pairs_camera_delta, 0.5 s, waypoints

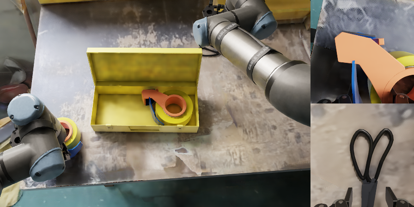R 255 -212 1105, 1 42 91, 22 -89 41, 53. L -289 142 947, 2 42 91, -36 -85 40, 48. Camera 957, -1 -42 -91

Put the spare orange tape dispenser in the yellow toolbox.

R: rotation rx=+0.0 ry=-0.1 rz=-0.3 | L: position x=+9 y=-21 z=-45 rotation rx=-0.1 ry=-2.9 rz=-5.6 grip=-40
